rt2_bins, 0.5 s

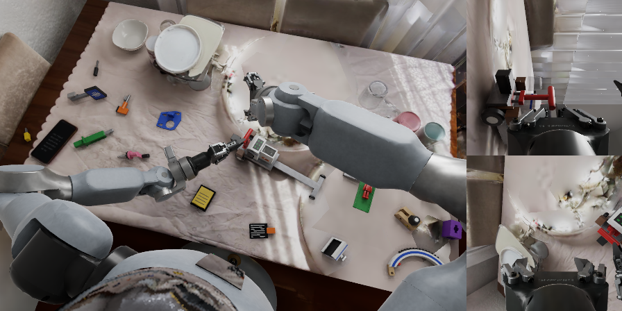R 522 169 264, 39 48 -78, -70 -40 -60, 81. L 450 138 115, 83 -56 0, 1 0 100, 13. Camera 100 -12 1011, 31 16 -94, 46 -89 0

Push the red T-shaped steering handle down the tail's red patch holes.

0 128 128 128 128 128 128 53 128 128 117 128 128 128 255
